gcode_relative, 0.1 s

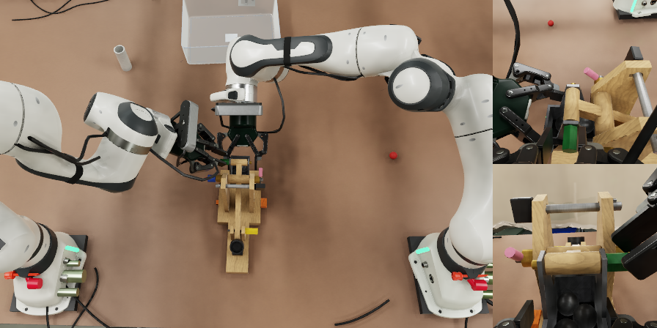R 226 9 125, -91 1 -42, 2 100 -2, 70. L 225 64 193, -2 -73 -69, -100 2 1, 30. Camera -239 -15 1154, 42 1 -91, 0 -100 -1

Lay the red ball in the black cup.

T1 G91 G1 X0.0 Y0.0 Z0.0 A0.0 B0.0 C0.0 S70.6
T2 G91 G1 X-0.3 Y-0.2 Z-0.1 A0.0 B0.0 C0.0 S28.9
